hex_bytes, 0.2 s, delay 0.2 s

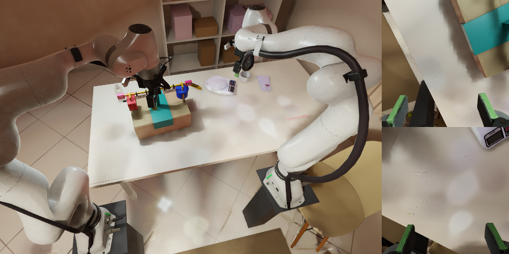R 278 748 914, 0 100 0, 67 0 75, 85. L -152 676 629, 1 100 3, 10 -3 99, 85. Camera 1084, 0 81 59, 100 0 0

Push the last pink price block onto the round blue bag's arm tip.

8008008008008008000108018067F97F87FE803010
